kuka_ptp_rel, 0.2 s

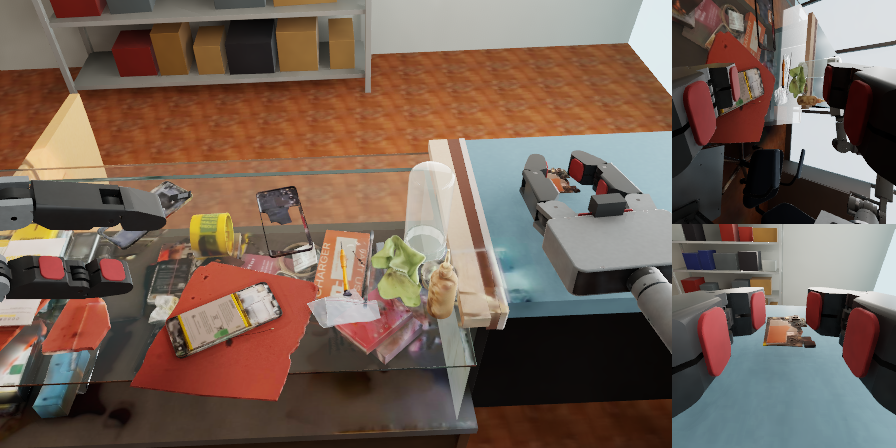R joints 4 52 112 105 -31 -77 -28, 732 -372 60, 99 4 -15, 5 -100 0, 47. L joints 15 65 -89 -94 -83 113 -69, 493 252 160, 40 -76 -51, 2 -55 83, 106. Camera -3 -2 676, 71 0 -71, -3 -100 -3

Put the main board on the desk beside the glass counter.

R: PTP_REL {A1 -0.05, A2 0.66, A3 -0.80, A4 -0.56, A5 0.12, A6 -0.28, A7 1.05}
R: GRIP(46.4)
